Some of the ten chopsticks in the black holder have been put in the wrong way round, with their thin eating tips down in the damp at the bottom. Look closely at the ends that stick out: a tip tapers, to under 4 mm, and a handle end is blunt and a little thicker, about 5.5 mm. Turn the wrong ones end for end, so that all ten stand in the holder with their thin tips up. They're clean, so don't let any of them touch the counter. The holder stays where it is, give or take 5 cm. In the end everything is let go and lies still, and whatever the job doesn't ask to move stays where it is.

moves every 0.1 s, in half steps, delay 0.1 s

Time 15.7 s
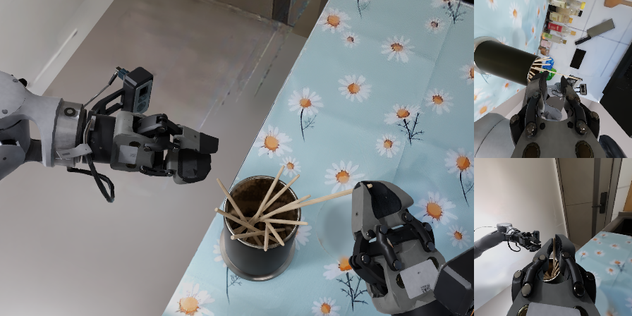C564 R527604296459480589587520545004e555671181 L491631314596528500528406522021e367628269

R449530509498490461497 L503498478530522507500
R461552512498492474497 L503498480530522507500
R477566513497496487497 L501500482530520507500
R489558509 L500498487521512504500
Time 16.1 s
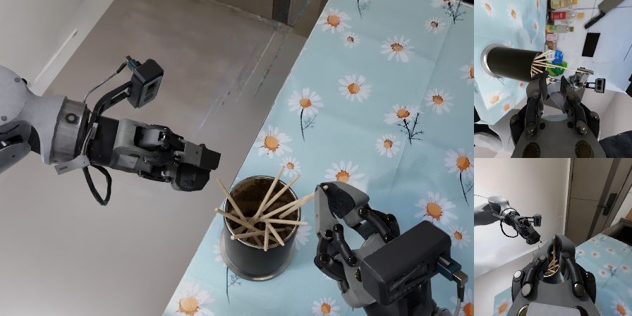C564 R518610298451490587587501549004e560668183 L491631310594534493534406496021e368625272

R492554506 L502498486521512504500
R494560509 L503498480526520505500
R493566510 L503496478530522507500
R493558508 L503496480532522506500
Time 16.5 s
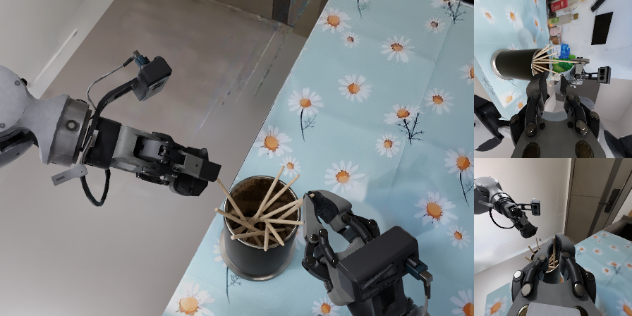C564 R517621299451492587587500550004e558669179 L491631307591539489536410475021e369623273

R495544506 L501498479532522506500
R496538505 L501498479532522506500
R497522502498500501514 L504498479532522506500
R497510500498500501513 L504496479532522506500
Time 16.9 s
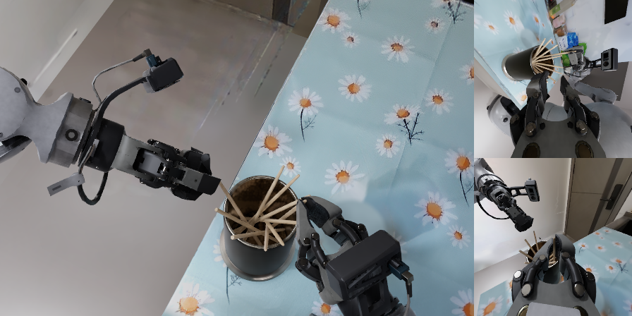C564 R516628301451492587587500550005e557670176 L491631304587546485534420450021e370621275

R505494494500500500510 L503496480532522506500
R510484487 L502498483532522506500e514504512
R523472487500502507500 L502498483532524506500e517506512
R533464487500504513500 L504494482531524504500
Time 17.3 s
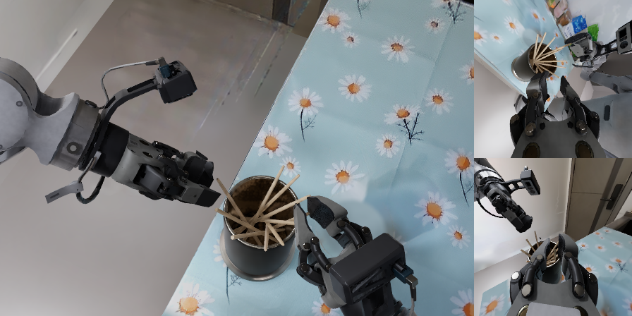C564 R517626299450492586587501550015e557670175 L491632301582554483528436429021e372621278

R541464494500506523500 L503494485532522503500
R543464497502508529500 L502498486532522506500
R545468503501510534500 L502500486532522506500
R546468505501510534500 L503498488532522506500
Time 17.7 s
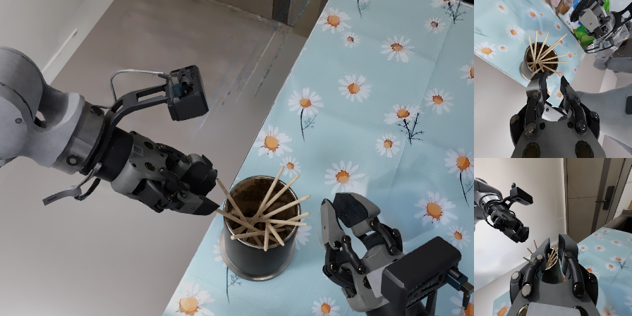C564 R525619298456483588587516546015e555671174 L491631299578561484517455412021e375620280

R549466505501508534521 L502498486532522506500
R548468506500508530521 L501498489528520504500
R535478506500506520513 L501498492520514503500
R526482505501504517500 L502500493515512503500
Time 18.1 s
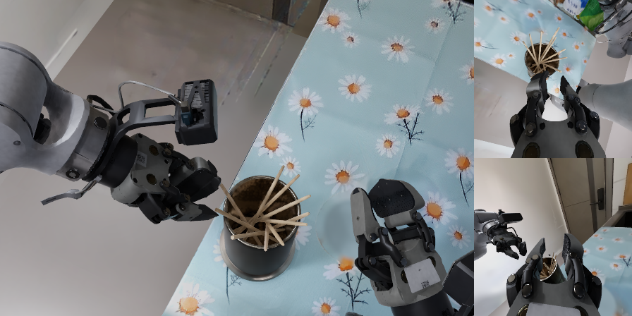C564 R534612299466474590584534542035e551672176 L491631298574566487506475403021e376619282

R526484505499504516500 L502498493514510502500
R524484505500504513500 L502498493511508501500e497480502
R518486504500504510500 L501500494510508503500e494478502
R515490503502502509500 L499500496508506501500
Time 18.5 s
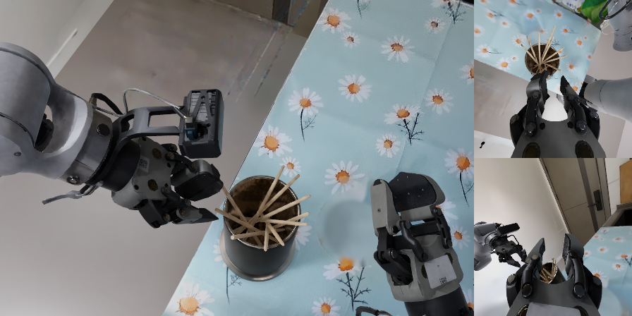C564 R538609300471471591582542539035e550673177 L492631297572569488500483401021e377617282

R514492502500502507500 L499500496508506501500
R515494503500502507500 L499500496506506501500
R508496501 L501500494517512502500
R504498502 L501500494528518504500
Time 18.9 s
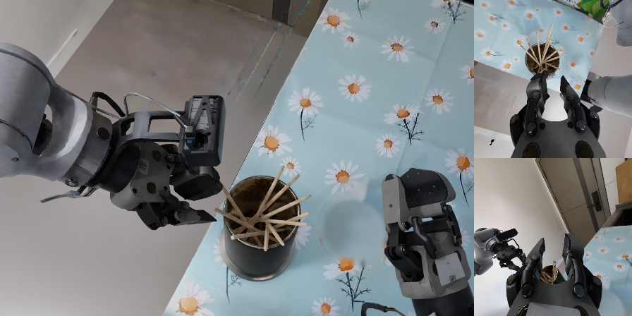C564 R541607300473470591580546539035e549673178 L491631297571570490496490401021e376616283

L501500492532522506500
L501500492532522506500e503480508
L501498492532524506500e502478506
L498498494532522506500
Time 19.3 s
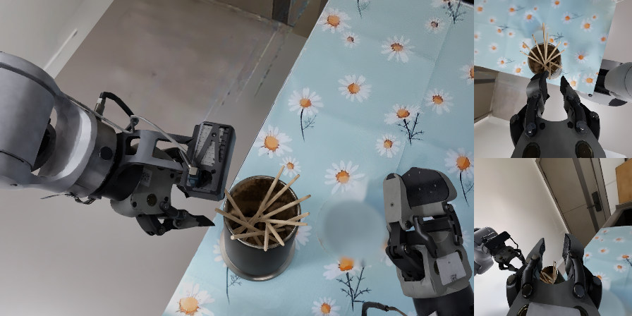C564 R541607300473469591580546539035e549673179 L491631296567574496481511403021e378614284

L499500496532522506500
L502500493532522506500
L502500493532522506500
L501500494532524506500
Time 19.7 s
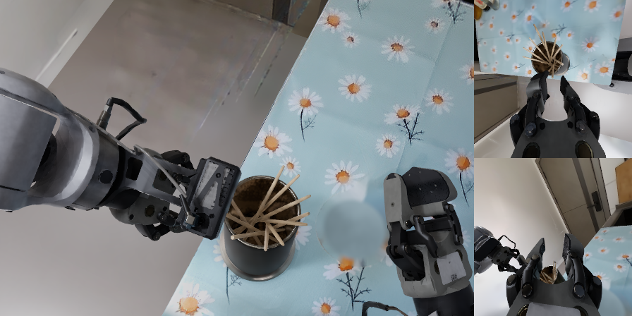C564 R541607300473469591580546539036e549673179 L491631296564577503466532412021e378612285

L501500494532524506500e498486501
L502500496532522506500e498484501
L499500496520512503500
L501500494506504501500
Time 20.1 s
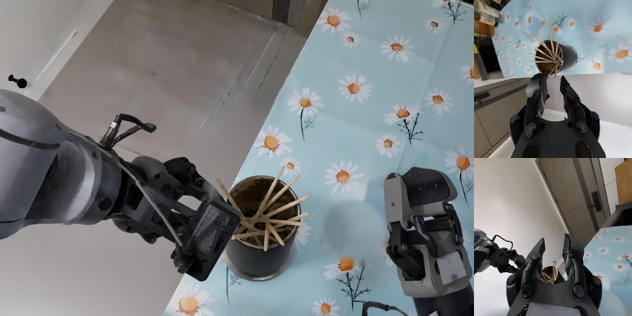C564 R541607300473469591580546539036e548673179 L491631296562578511452548427021e379610285

hold
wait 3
R500500500500504513500 L514514482
R502500499501506524500 L524528469
R493502498502504519500 L519526473
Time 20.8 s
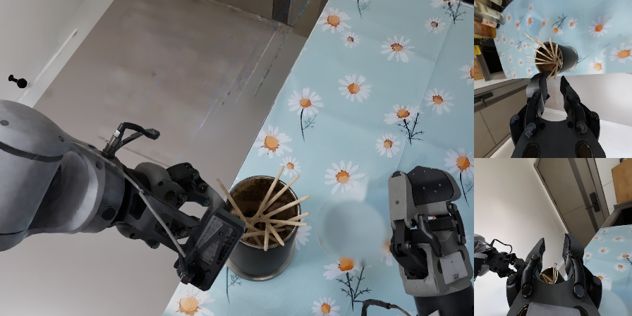C564 R542606301477468592578551537036e547674179 L493632294562578512452550428021e379611286

R494504499499504518500 L516526485
R496502498500504520500 L519526495
R494502499500502520500 L518528491500502500500
R494504499500502520500 L515524496
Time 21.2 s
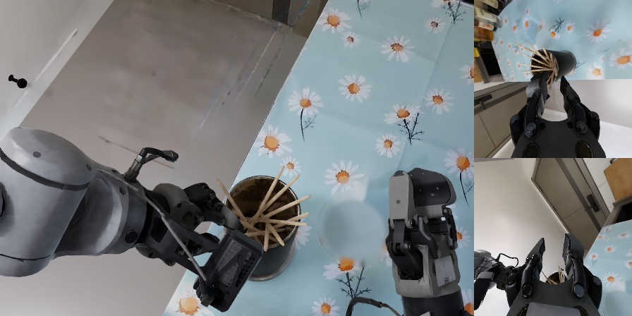C564 R543606301485465592571561535036e540675178 L497637291562578512451550428021e383614287

R494502499502504519500 L512520499
R494502499501504517500 L510516500e504498502
R494502499500502513500 L510514503e502496503
R496500498500500507500 L504508505
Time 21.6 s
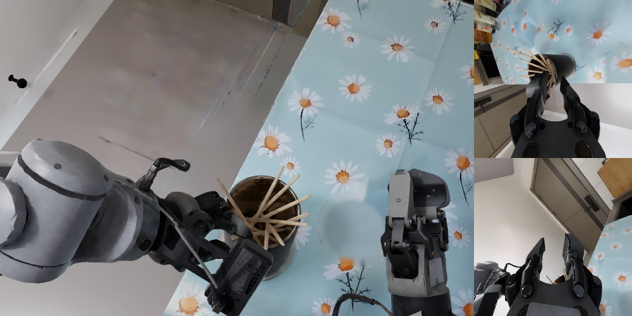C564 R543607301493463592564569533036e533676178 L499641291562578511450550429021e384615288

R496502498500502510500 L504508505
R497502500501504517500 L506508505
R494502499500504520500 L508512504
R494502499501502514500 L507510502
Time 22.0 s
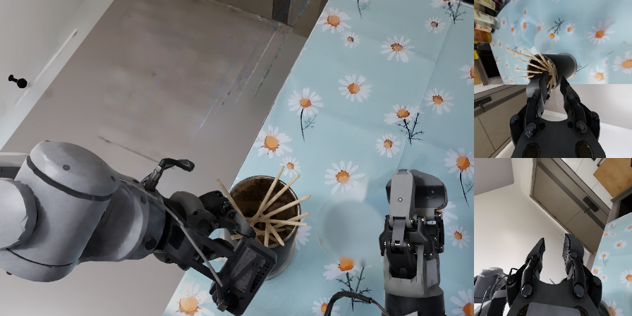C564 R543607301498462592558575532036e529677178 L500642291562578512451550429021e385615288

R494500499 L503506500497500500480
R496502501 L501502502497500500479
R497502500 L500500503500500500490
R496502498
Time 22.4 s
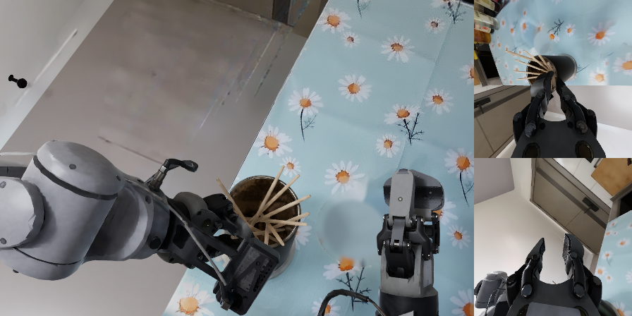C564 R543606300501461592555577532036e526677178 L501643291562578511451549429004e385616288

R496502498
hold
hold
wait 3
L496488498497500502497
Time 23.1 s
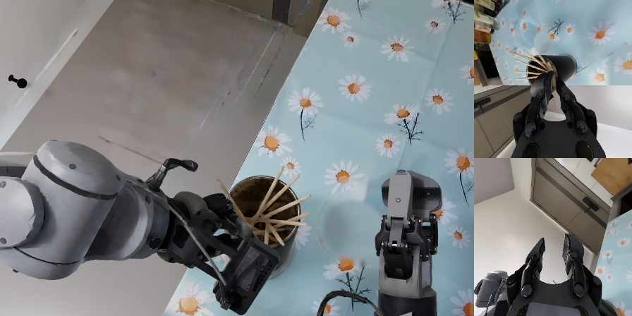C564 R542607300501461592555577532036e526677178 L501643292562578511450550429004e386616288

L494474495495500506497
L491450492494500509497
L490434490494500509497
L484426489
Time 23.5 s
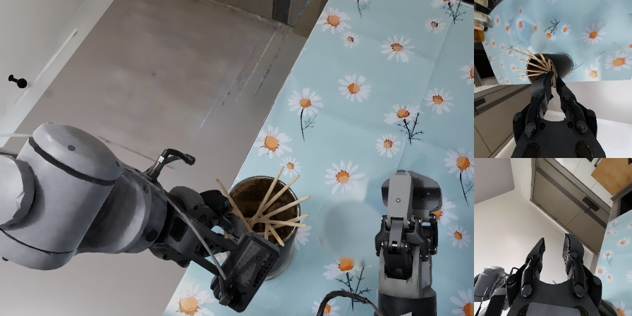C564 R542607300501461592555577532036e526677178 L498638290557582507448543426004e387611290

L480426487e483440498
L479434486e477440493
L473438498492498496497
L469436509481496492497
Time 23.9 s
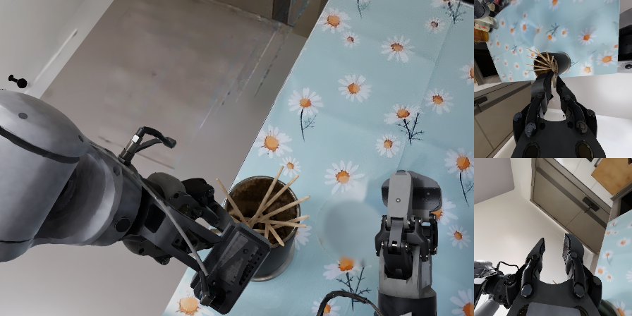C564 R542607300501461592555577532036e526677178 L494624287557582505447541426004e385602290

L473438521481492492497
L475444527476492491497
L474448532467492490497e470476480
L473452541463490488497e470480480
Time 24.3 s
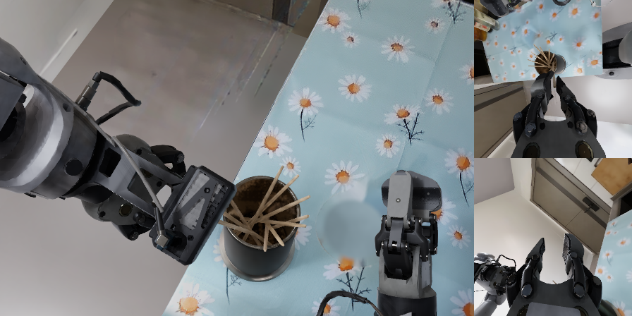C564 R542607300501461592555577532036e526677178 L489613290561579493452530418004e380598287

L474458542463490488497
L476466541461490489497
L478470540461490489497
L480478540461490489497
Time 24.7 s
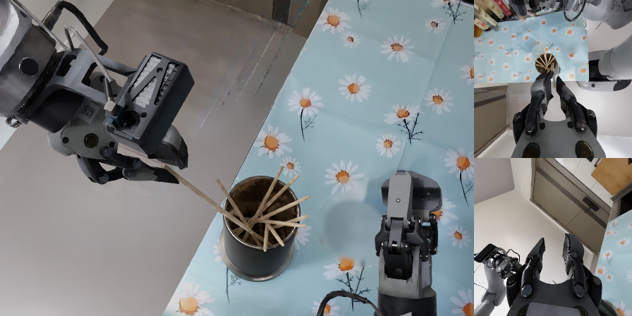C564 R542607300501461592555577532036e526677178 L484605298568569477459510409004e376596284

L482482539461492489497
L485488537461492489497
L488490534461490489497
L492496532461492489497
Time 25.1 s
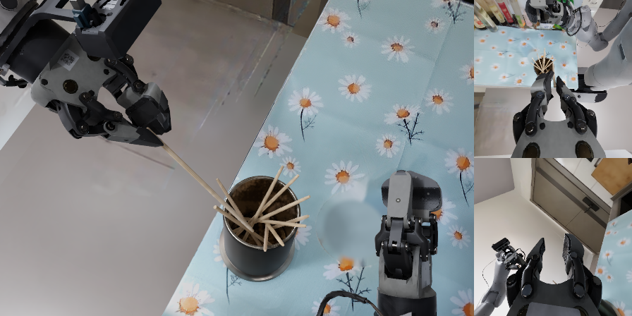C564 R542607300501461592555577532036e526677178 L480601305575555464464489407004e375598284

L493500533461492489497
L499506531461492489497
L502510529463492491497
L505514526461492489497
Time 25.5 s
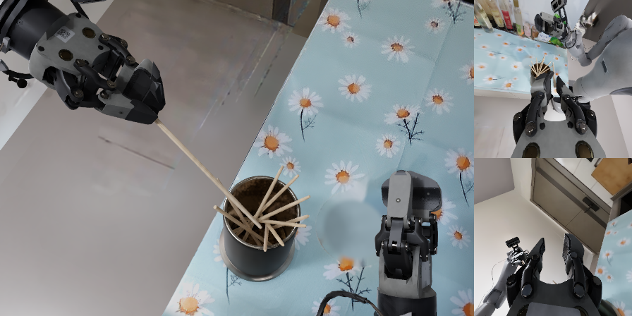C564 R542607300501461592555577532036e526677178 L479601311581538456468467411004e376601284

L508518527461492489497
L511524524460492490497
L514526522460492490497
L516530521460492490497
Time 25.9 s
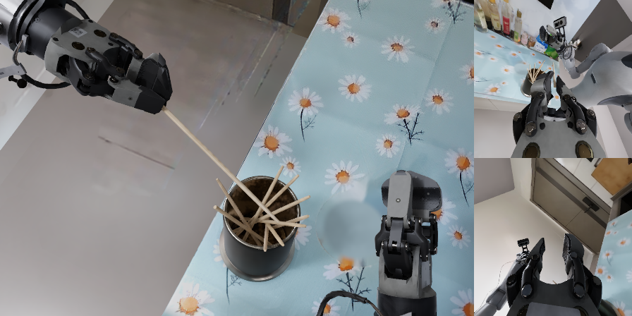C564 R542607300501461592555577532036e526677178 L480603316586519453469447421004e378605285

L519534521460492490497
L522538519461492489497
L524538515461492489497
L524540512460494490497
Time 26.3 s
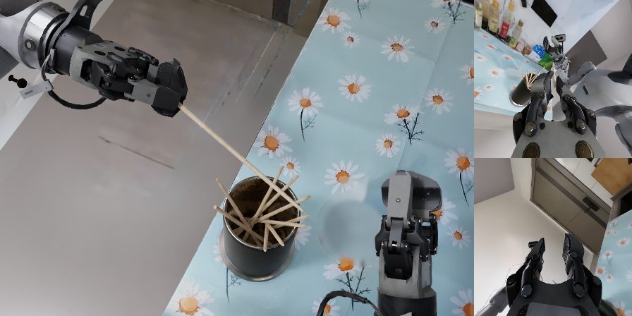C564 R542607300501461592555577532036e526677178 L484609321590499456468430436004e379611286

L527542512460494490497
L529544511460492490497
L529542508460492490497
R490504503 L528542504461494489497e516554491
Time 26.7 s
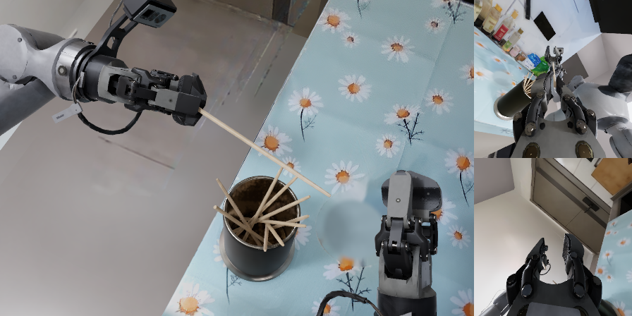C564 R542607300501461592555577532036e526677178 L489616323591481464465418455004e382617286

R479506506 L527538502461494489497e516556488
R484506505 L517522502477496493497
R486506505 L513518500480496493497
R489506506 L516512501476496491497
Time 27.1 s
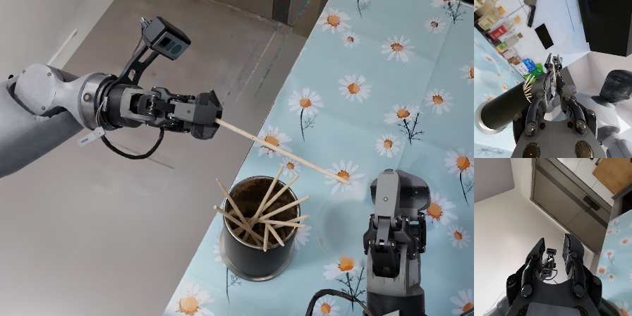C564 R540607301500461592555577532036e525677177 L493623324591469473461412471004e384625284

R486506505 L518520497474498492497
R490504503 L515518496477498493497
R492504503 L510514497478496494497
R494504502 L511512494479498496497e501528484
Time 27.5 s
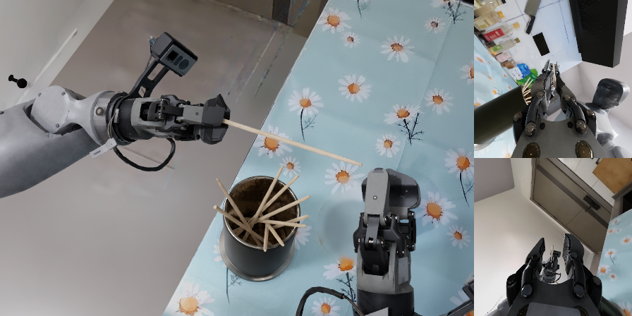C564 R537608302500461592555577532036e524677177 L496626325590460482457411484004e385629283

R494504502 L511510494481498495497e502530486
R491504504 L508508497474494489497
R489504506 L508508497466494488497
R492504503 L505506494478498494497
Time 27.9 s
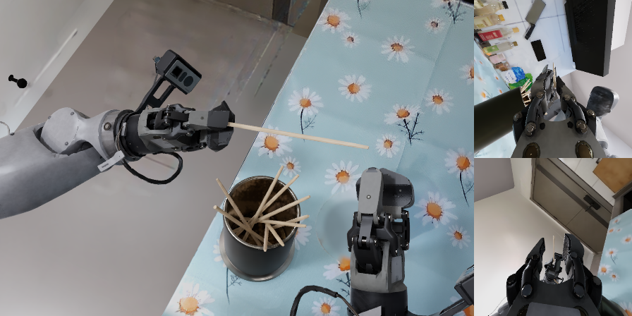C564 R536609302500461592555577532036e524677177 L497628325588453493453412498004e384634280

L504502495492500499497
hold
hold
hold
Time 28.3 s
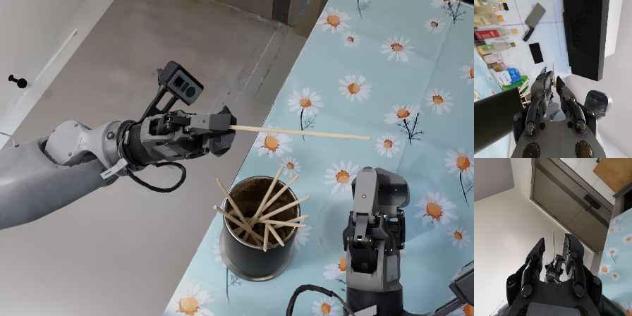C564 R535609302500461592555577532036e523677178 L498628324587452496452413503004e384635279

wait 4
R492496516
R485494527
R483490531500502500500
R491492517
R494490515502500499486
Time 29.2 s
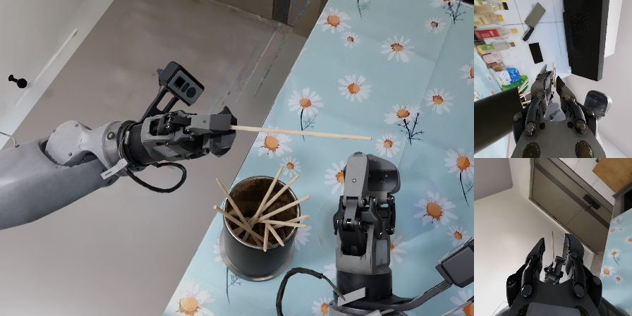C564 R533609307501462592555577531036e522676181 L498628324587451496452413503004e384635279

R499492516502500499486
R498490517502502499491
R498490514
R497490512
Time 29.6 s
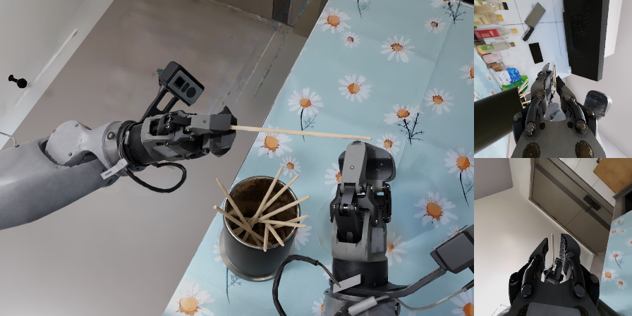C564 R532608310502461592556577531022e522676184 L498628324587451496452413503004e384635279

R498492514
R497492512
R499494508
R500496503500500500478
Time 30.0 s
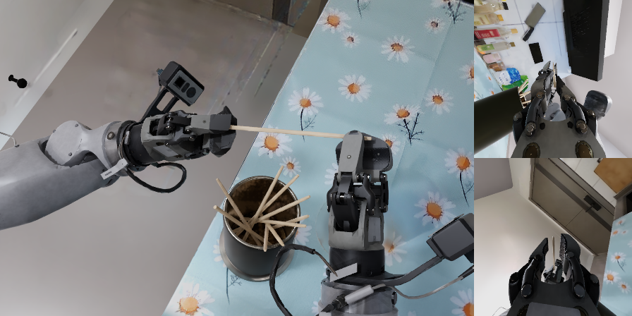C564 R531607312502461592556577531022e522675187 L498628324587451496452413503004e384635279

R501498502500500500478
R500496500500500500489
hold
hold
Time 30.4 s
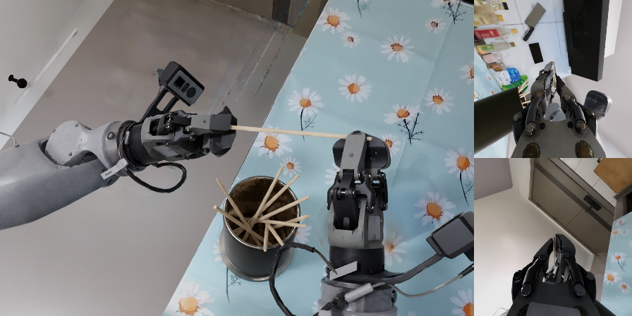C564 R531607312502461592556577531004e522675187 L498628324587451496452413503004e384635279

hold
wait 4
L500500500500500500537
L499502498500500500537
L487508503500500500529
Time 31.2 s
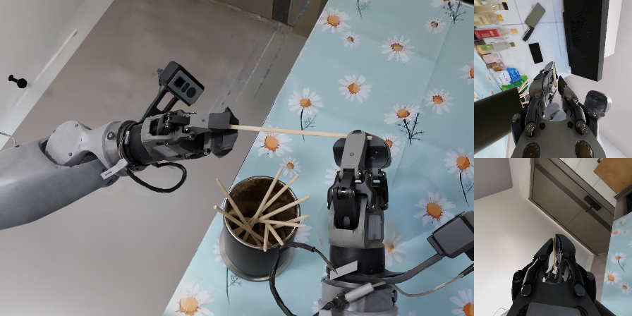C564 R531606312502461592556577531004e522675187 L498628324587451497452413503021e384635279

L475514504500500500509
R511506474499494486497 L473510498507500502481
R518508448497488470497 L479504486512502506480
R523510442496488462497 L483498478520504510487
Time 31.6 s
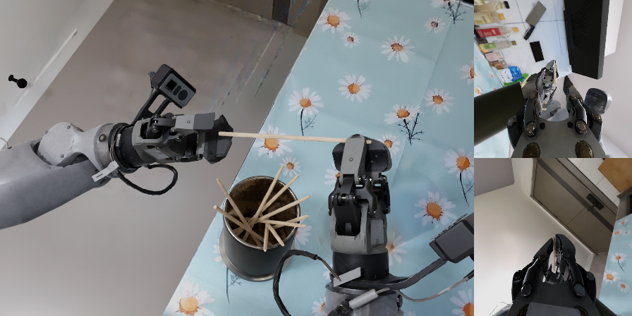C564 R531606309496461592560573533004e526676185 L494630323588453495453412502028e382634278

R513506447496486462497 L486496475526506511500e484490495
R503504458495486461497 L487494477529506511500e486492495
R496502465495486461497 L489494479527506512500
R485500474496486462497 L490494477527506512500
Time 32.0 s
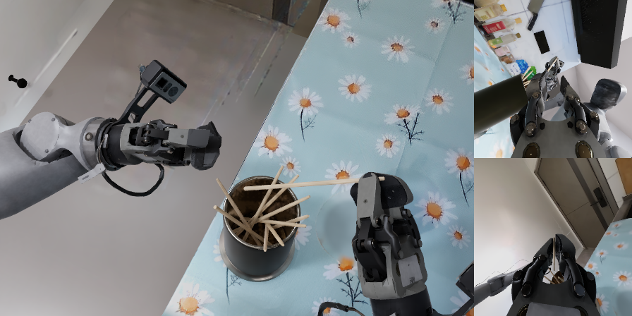C564 R532607299476467591573557539004e540675178 L491630318591462483460409487021e378632277

R479498479496486462497 L490492477527506512500
R468500484496484462497 L490492477529504511500
R464498490496484462497 L491492479529504511500
R456504496496484462497 L494490479529506511500
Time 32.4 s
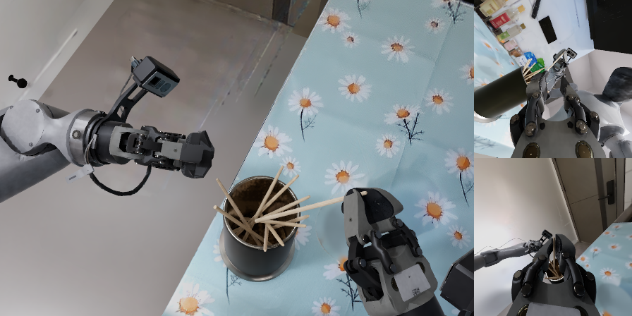C564 R526607295459478589580538546004e552672178 L489631313593475473468410471021e375627277

R449506496498484461497 L495490481529506511500e489490496
R443518501498484461497 L494490482529504511500e488492494
R441528505496484462497 L494492482527504509500
R456550506497490477497 L493494485527504509500
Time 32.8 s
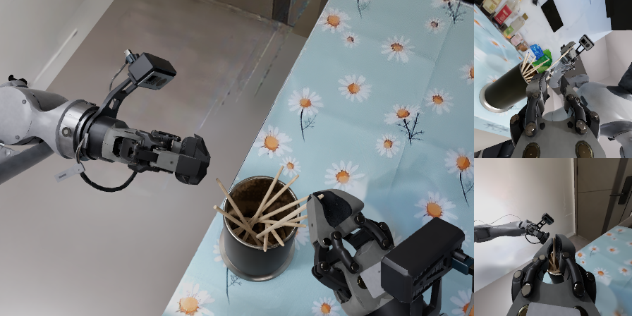C564 R515610295445493583582517555004e560668183 L488630309593489466473415455021e373624277

R474564505499496488497 L496492485527504509500
R487558503 L498490491518502507500
R488556501 L498492491518502507500
R491560502 L497496490524504509500
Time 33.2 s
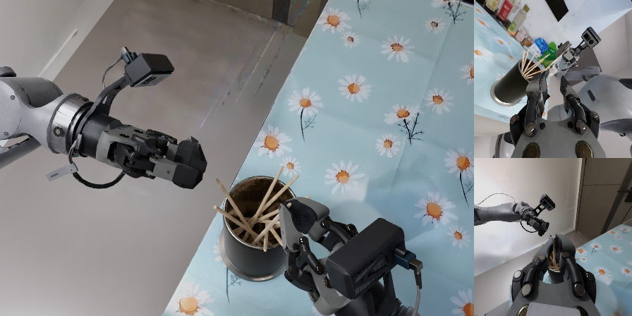C564 R510619296442497581581510558004e560668181 L488629307593500463478421443021e371621276

R491566502 L497492490529504508500
R493558500 L497492490530504510500
R494546502 L496494491529504511500
R494538502 L497494492527504509500
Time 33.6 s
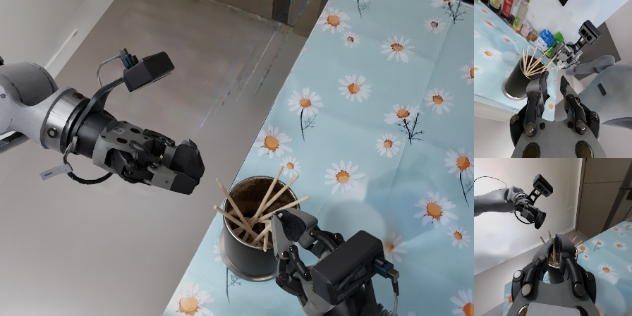C564 R508629296442498581581510558004e558670176 L487629305591514462481432429021e370618276

R497522500498500501514 L498494494529504508500e496498498
R499512498498498501513 L498494494530504510500e498498497
R506496495500500500510 L498494494529504508500
R515484493 L500498493529504508500
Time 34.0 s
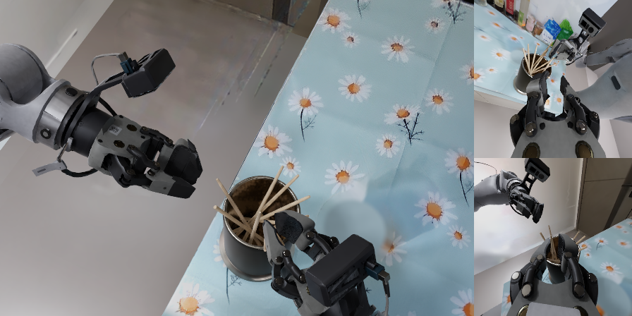C564 R508632296442498581580511558015e557670175 L486629303589529464483447417021e369617276

R531472491501502504500 L499496496529502508500
R544466494500504510500 L499494496529502508500
R554466501500510520500 L498494497530504510500
R558468506501514527500 L499494498530504510500
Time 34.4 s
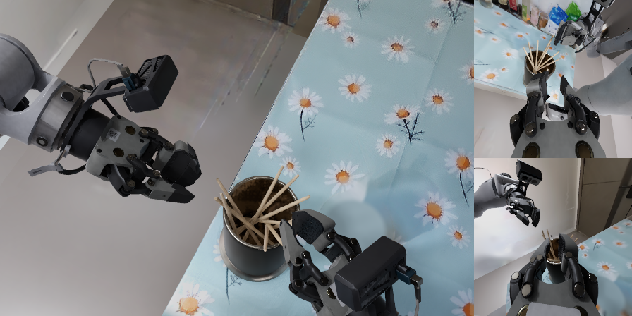C564 R514626295443494582581516557016e558669174 L486629302586541469484464408021e368615276

R561472511502516532500 L500494500529504508500
R563474513503516533500 L499496498529504508500
R564476514502514532520 L499496498528502507500
R558480513501512527520 L500496500525502506500
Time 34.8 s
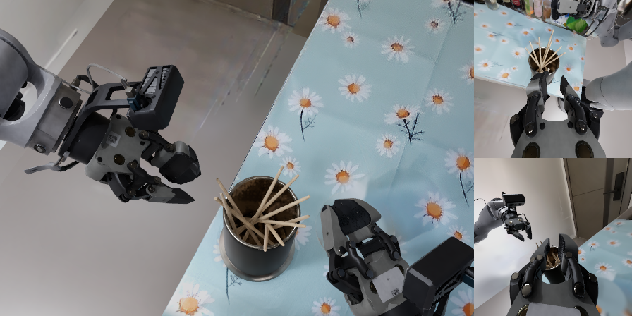C564 R525619297454481587581532549019e555671173 L486629302582552476484482403021e368613276

R549484511500510520513 L500496500519502505500
R537488509499508516500 L500496500514502505500
R532490508501506514500 L500496500511502501500
R528490507501504512500 L501496502511500501500
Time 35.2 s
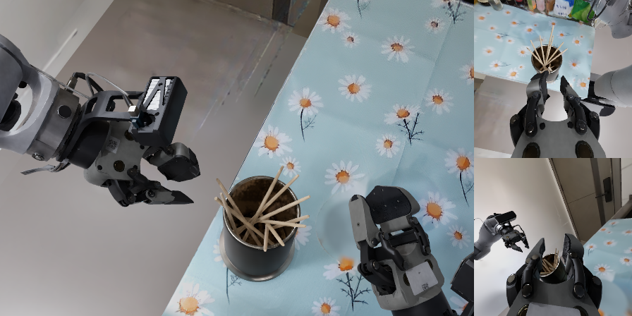C564 R534616299463475589578543545035e552672174 L485629302579558482483493402021e368612276

R524492505500504507500 L500496500508500501500
R518494504500504507500 L500496500506500501500
R515496503500504507500 L501498502506500501500
R516496505499504506500 L501498502506502501500
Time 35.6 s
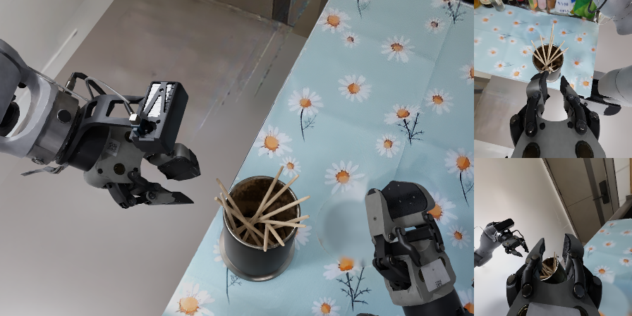C564 R538614300466473590577547543035e551673174 L485629302579560485482498402021e368612276

R516496505499502506500 L500496500506502501500
R515494503501502504500 L500496500506500501500
R511498501
R506500501
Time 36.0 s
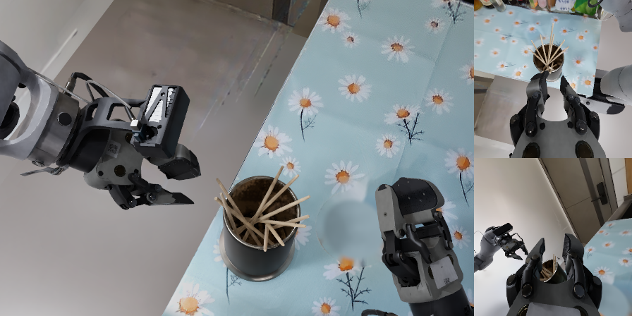C564 R540613300468472590576550542035e551673175 L485629302578561486482501402021e368612276

R504500502 L501496502
L501496502
hold
hold
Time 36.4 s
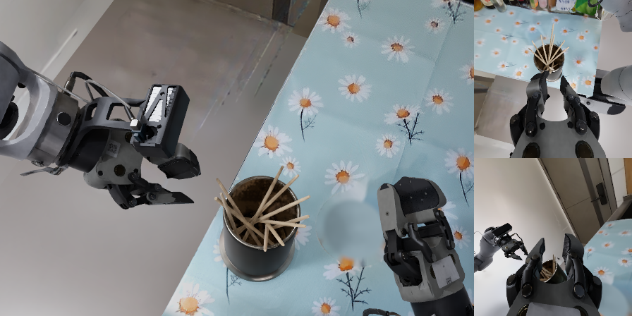C564 R541613300469471591576550542035e551673175 L485629302578561487482501402021e368612276

hold
R502500499500502507500 L502508503492490496487
R502500499501504512500 L504514505486478491487
R500502500500506513500 L501522504481474489492
